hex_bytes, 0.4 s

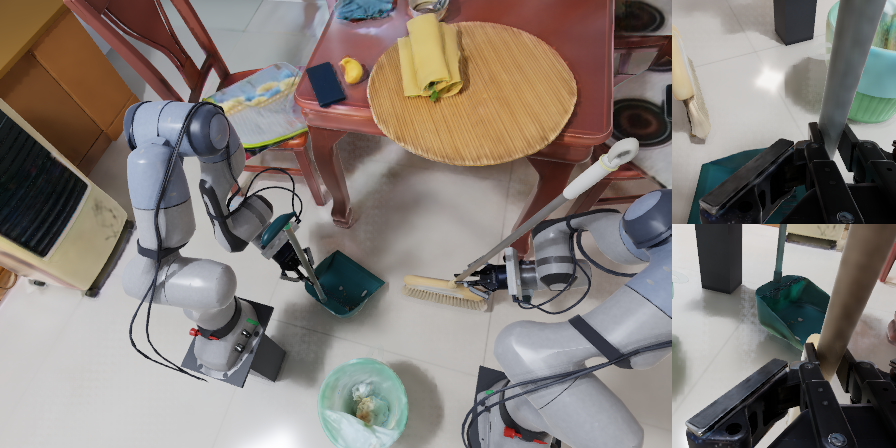R 199 1238 485, -95 29 12, 8 -14 99, 19. L -250 1188 490, 66 52 -55, -64 0 -77, 19. Camera 1498, -13 86 50, 99 15 0

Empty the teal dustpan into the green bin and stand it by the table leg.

7FE80480B806808809FFB800800800800800800FFF
